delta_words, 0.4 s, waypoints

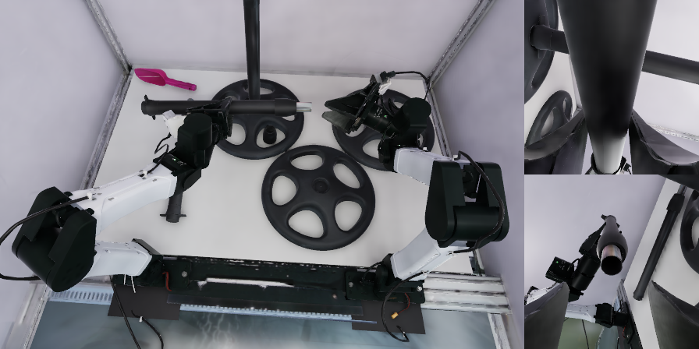R 172 577 485, -85 -8 52, 11 94 32, 75. L -91 599 506, 9 22 97, -7 -97 23, 37. Camera 825, 0 89 46, 100 0 0

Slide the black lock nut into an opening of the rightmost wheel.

R left 56 down 8 away 9 tipnear 1 open 1 L down 5 near 1 tipnear 1 tipleft 1 close 37
